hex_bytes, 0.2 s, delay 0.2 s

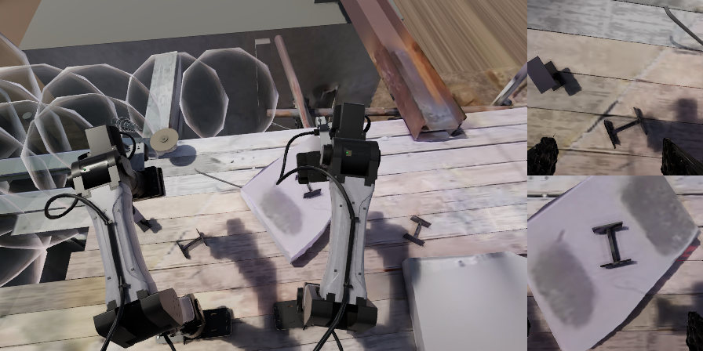R 129 618 395, -4 88 48, 100 0 8, 94. L -292 654 364, -3 92 39, 98 -5 19, 62. Camera 932, -2 85 52, 100 2 0

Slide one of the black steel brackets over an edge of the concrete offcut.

8008008008008008000007FF74B8EE83D75C71056D
